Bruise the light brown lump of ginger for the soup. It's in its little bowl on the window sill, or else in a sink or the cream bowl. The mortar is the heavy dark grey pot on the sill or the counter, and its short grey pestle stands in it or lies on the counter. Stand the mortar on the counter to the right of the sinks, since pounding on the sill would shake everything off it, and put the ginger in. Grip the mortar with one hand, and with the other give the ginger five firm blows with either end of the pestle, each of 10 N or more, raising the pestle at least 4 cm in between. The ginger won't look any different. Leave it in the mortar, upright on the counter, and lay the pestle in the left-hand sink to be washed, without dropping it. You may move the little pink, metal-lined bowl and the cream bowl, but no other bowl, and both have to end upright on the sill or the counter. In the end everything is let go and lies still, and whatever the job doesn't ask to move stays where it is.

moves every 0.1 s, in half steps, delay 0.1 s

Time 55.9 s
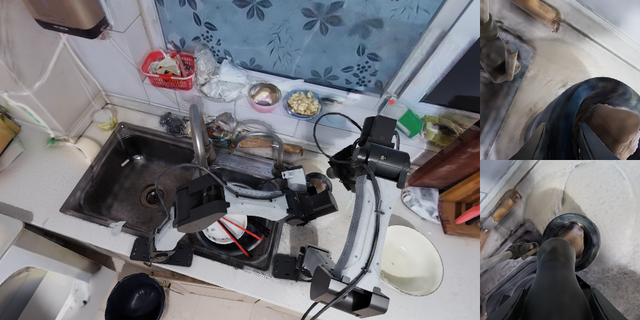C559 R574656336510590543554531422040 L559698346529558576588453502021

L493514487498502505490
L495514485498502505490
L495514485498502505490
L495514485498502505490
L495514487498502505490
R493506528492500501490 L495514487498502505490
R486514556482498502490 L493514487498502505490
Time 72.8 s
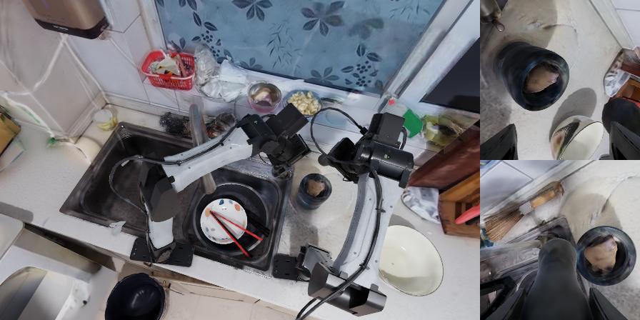C559 R570652344493582557574542448040 L550664350562577514571438534061

R478448535550454497490 L495378589476492451500
R473444537552450497490 L496392586475494454500
R471444538552450497490 L496398580473498454500
R469444538554448496490 L495396576473498454500
R466446542554448496490 L494398568481498458500
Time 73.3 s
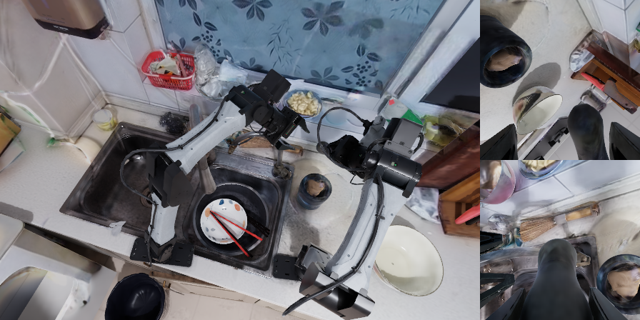C559 R568645348480567571582552474040 L549654363577564495557436552061

R466450542552452497490 L492406556490496465500
R468458537544460497490 L491416539499494473500
R472472535535468498490 L490426531507492478500
R478482533527478497490 L489434529513490483500
R480490533521482499490 L489438534518488485500
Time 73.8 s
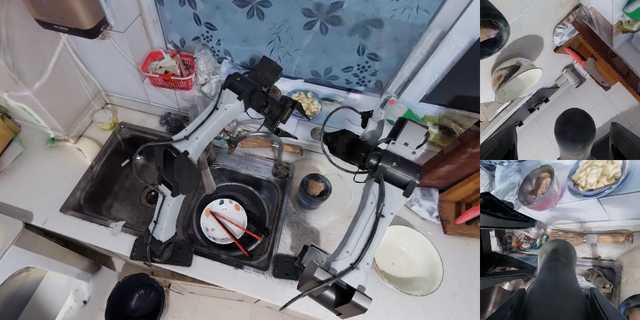C559 R565639353466552578584554501040 L550649367583552482551440561061

R482492532518484498490 L488440538521486488500
R481492530517486500490 L487442541521486488500
R481494530515488501490 L488446538522486490500
R482494527513490502490 L493460528518490491500
R485492522513490502490 L497472516515494495500
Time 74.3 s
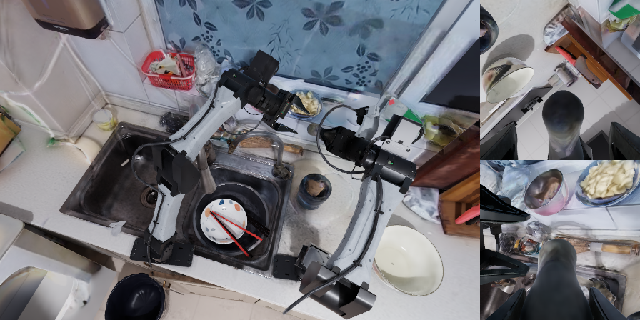C559 R563640356463549579585552507040 L549645370586550486547436561061

R490492519511492502490 L499476504511498496500
R493494515511494500490 L497478499507498495500
R492494513509494501490 L498482494505500496500
R491494512509494501490 L498488494
R491494510509494501490 L498496494
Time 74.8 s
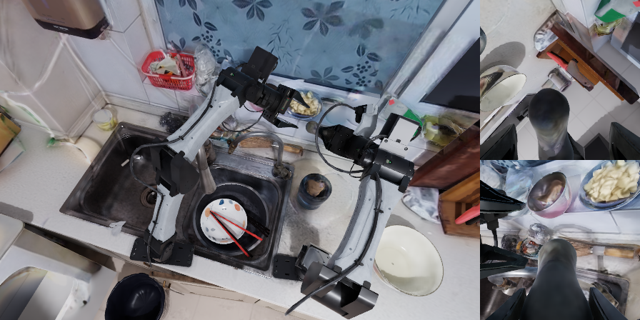C559 R562639358462548579585552509040 L549641372587548491544432559061

R493494509509494501490 L501506496
R494492506507494502490 L501510497
R494490502506496500490 L501510497
R496494501 L501510497
L501508497
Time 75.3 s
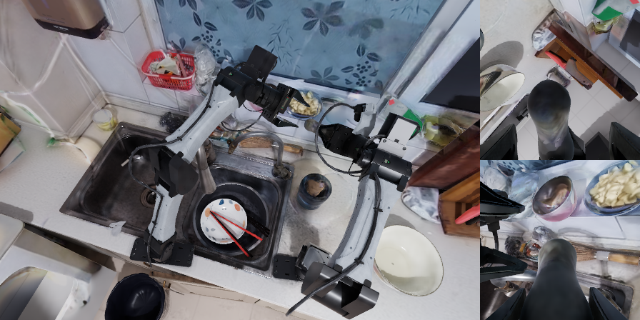C559 R562639359460545580584552512040 L549640372587548492543431558061

L501506497
L499504498
L499504498
L499504498
L501504497
hold
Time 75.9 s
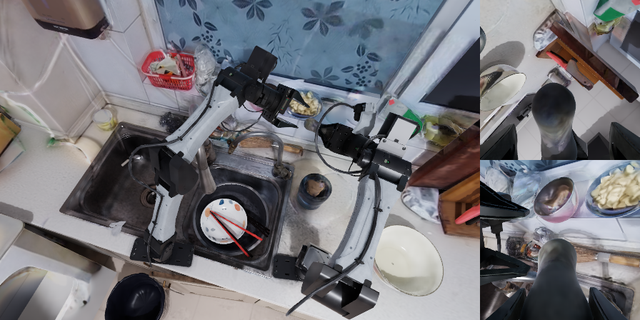C559 R562639359460545580584552513040 L549641372587548491544432559061

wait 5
L519512489
L537524479
L548526481
L554512485505498496500
L549494500511496494500
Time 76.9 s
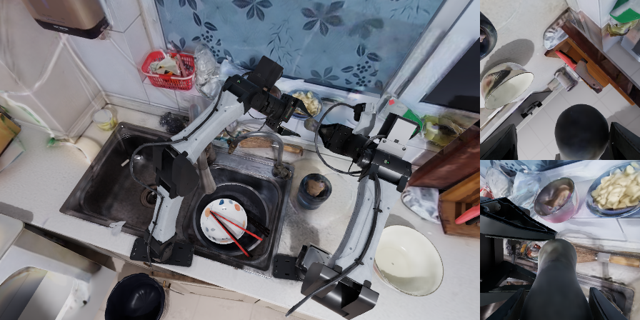C559 R561639359460545580584552513040 L553648368585550487547436561061

L542498506509494495500
L530500513508494497500
L522504515506494498500
L517506517504494499500
L514506516504494499500
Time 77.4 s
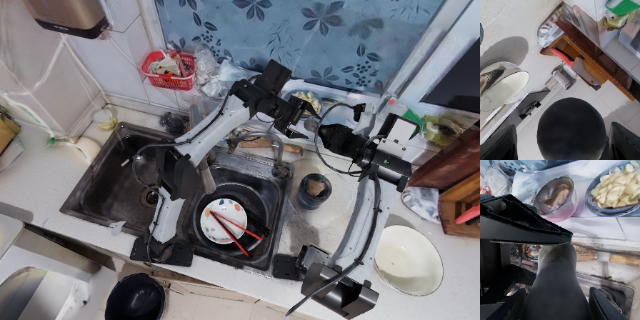C559 R562639359460545580584552513040 L557647366587549489545433559061

L514508516
L514510514
L510510511503496501460
L509512507501498502460
L506514506499500503460
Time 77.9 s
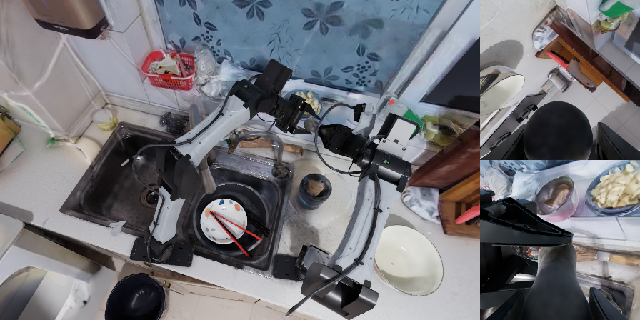C559 R562639359460545580584552513040 L558646368587548491543431558040

L506510506500500500464
L505510507501500502464
R495498498 L502506506501498502464
R495496498 L502506506
R495496498 L501506504
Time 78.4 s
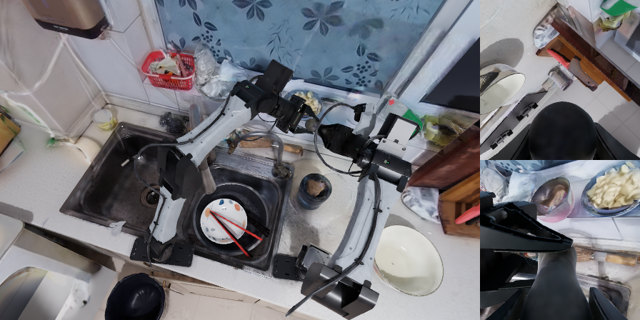C559 R562639359462546580585551511040 L559647368587547490544432559037

R495496498501498502526 L499504504
R495496498501498502526 L499506504
R495496498501498502524 L499504504
L496488495
L497488497
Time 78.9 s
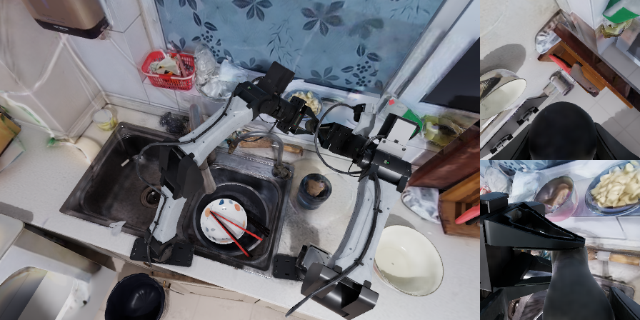C559 R561639359460545580584552513065 L560649369587549491544433559037

L497488497
L497488497
L497488497
L497488497
R512488479 L497488497
R521476459 L497488497
R539470442497504497500 L478478486510502503490
R551478433492506494500 L459466474519504506490
R539506448484506497500 L460460472520506503490
R541536466474510499500 L445438458529508503490
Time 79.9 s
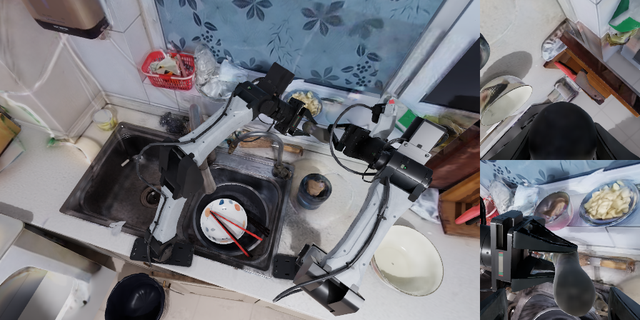C559 R568629351466542584587548511065 L558652369584555493547434559037

R546554480470514498500 L431422448535510503490
R555552487469520496500 L427422443535510504490
R567550487469526492500 L424426440539510508490
R571550490468528488500 L422438441539510509490
R571552490468530488500 L429452442534510513490
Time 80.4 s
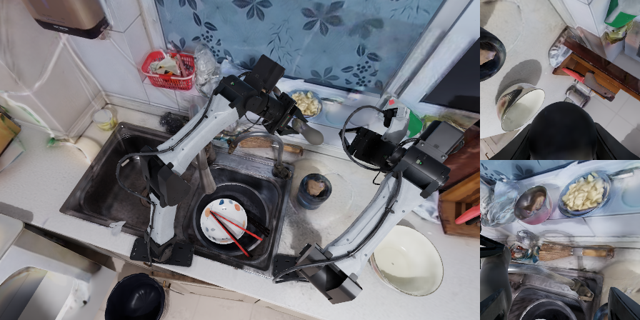C559 R575632349473550582588547501065 L546641363581559503552427544037

R565550492469528490500 L427456443535510515490
R560548490471526491500 L425454444537510515490
R556542491475524494500 L429452449536510513490
R543538489478520497500 L422448447539510514490
R533534491480516498500 L416450449541510515490
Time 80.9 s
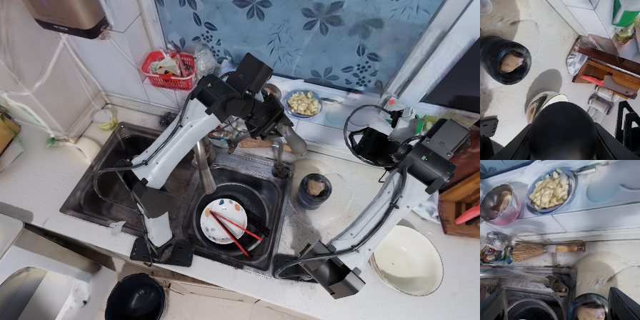C559 R583635349485558580590541488065 L533634355574566513562426528037

R526530491483512500500 L425458454537508515490
R525528491485510501500 L420460458539508514490
R523528492485510501500 L415462458539508516490
R520528491484510503500 L426470465535506515490
R516526492486508503500 L420480467536506519490
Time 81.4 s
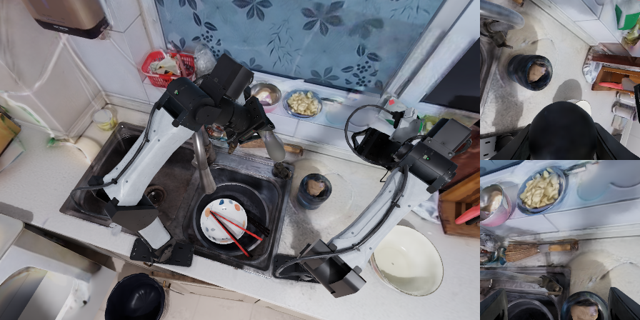C559 R585637349488561579590540484065 L519627348567569526570429510037

R511518494490506501500 L417490470537504521490
R504508494 L426498475533504520490
R501502497 L420496477535502522490
L417494481537502521490
L427500485534502520490
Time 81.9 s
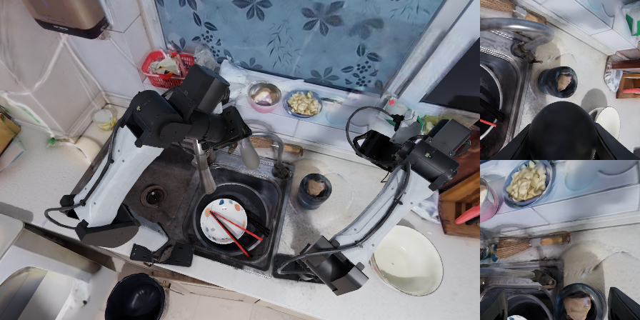C559 R587639348490565575590539478065 L504625343559571539578437497037

L421502487535500522490
L418504491538500523490
L428506494535500522490
L423510497533498522490
L420510503533496522490
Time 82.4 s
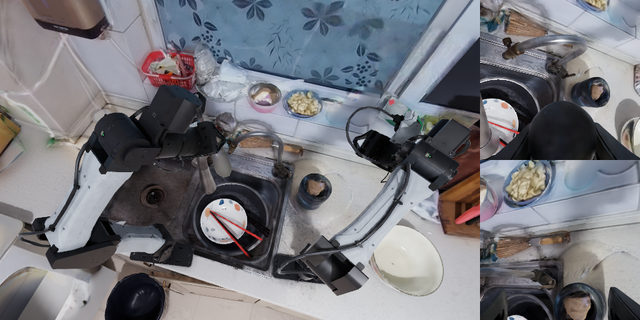C559 R587640347490565575589539478065 L489627339549569553585450487037

L417514506532496525490
L415516511529494524490
L414518515525494523490
L417524518523496524490
L448516514519502517490
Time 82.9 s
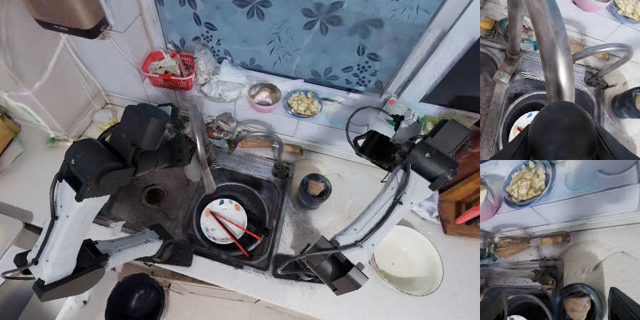C559 R587639347490565575590539478065 L470632339534568565593465488037

L459518516512508515490
L461520522507510514490
L451528530503506514490
L470522523504514511490
L486518520503520509490
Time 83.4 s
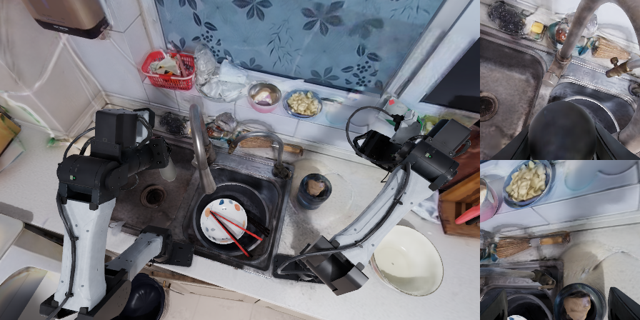C559 R587639348490565575590539478065 L454638342518571568597476499037

L494518519500520506490
L493522522498516505490
L489522523495510504490
L494520519495510504490
L496516514496508501490
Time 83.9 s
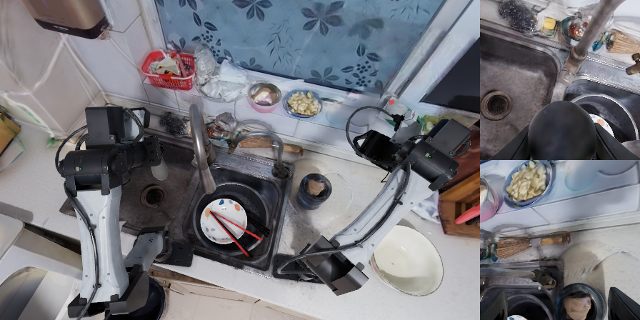C559 R587639348490565575590539479065 L449642345516574565598481497037

L498516511498508501490
L497516510498506501490
L497516510498506501490
L495514510498504501490
L497512510
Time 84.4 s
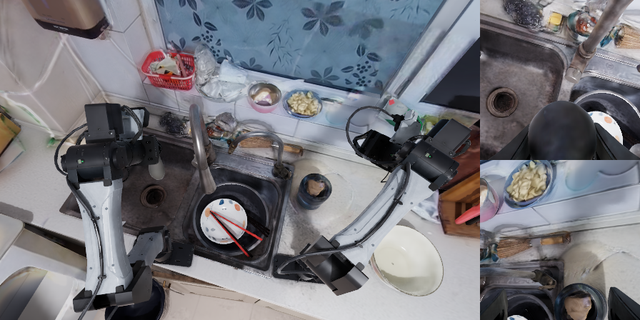C559 R587639348489565575589539479065 L447644346514576563599484498037

L501508508
L505506507501506497490
L506504506501506497490
L506504506501506497490
L508502506503506497490
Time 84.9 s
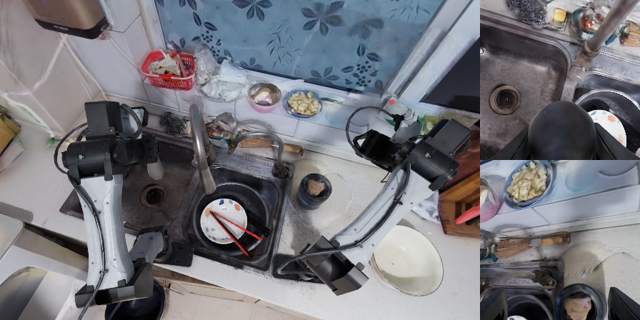C559 R587639348490565575590539479065 L445646347513578561599484498037

L506502504503504497490
L504498505
L502494506
L501492504
L501494502
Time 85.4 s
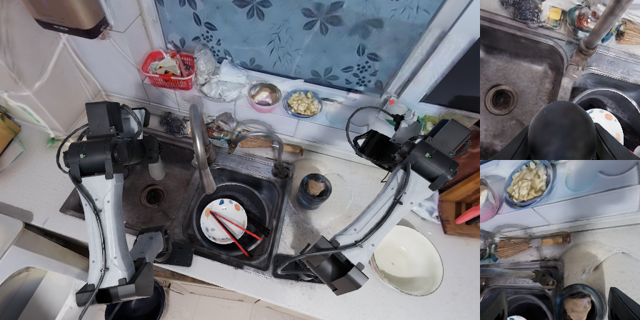C559 R587639348490565575590539479065 L446647347516578561598483497037

hold
hold
hold
hold
hold
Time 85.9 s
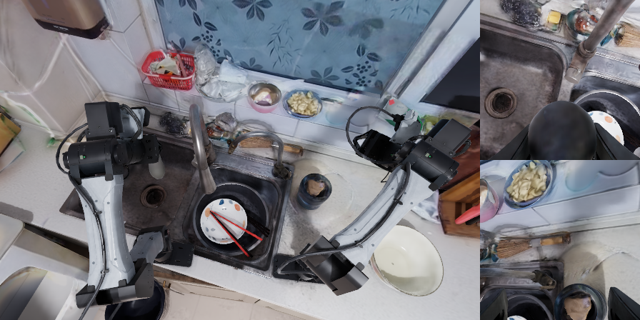C559 R587639348490565575590539479065 L446646347516577562598483496037

L484514510491496503490
L468528518481492507490
L449544531472486510490
L437558537464484513490
L444550528469486513490
L444550522469486513490
L445548517471486514490
